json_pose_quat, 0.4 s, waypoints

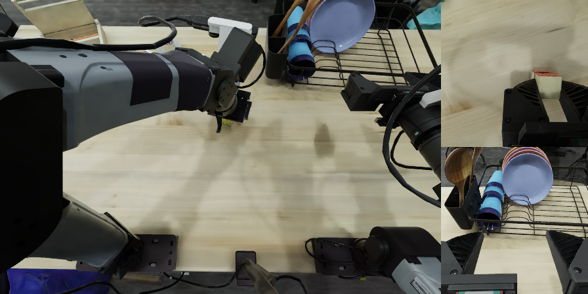R 309 -244 221, 97 1 -25, 1 -100 0, 92. L 340 38 53, 44 -14 -89, -29 -96 1, 29. Camera 20 56 526, 41 1 -91, 2 -100 0
{"right": {"position": [0.309, -0.244, 0.221], "rotation": [0.006, -0.792, -0.004, -0.610], "gripper": 0.092}, "left": {"position": [0.340, 0.038, 0.053], "rotation": [0.037, 0.962, -0.141, 0.232], "gripper": 0.029}}

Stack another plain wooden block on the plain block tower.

{"right": {"position": [0.309, -0.244, 0.222], "rotation": [0.003, -0.793, -0.003, -0.609]}, "left": {"position": [0.341, 0.039, 0.044], "rotation": [0.035, 0.963, -0.130, 0.235], "gripper": 0.022}}
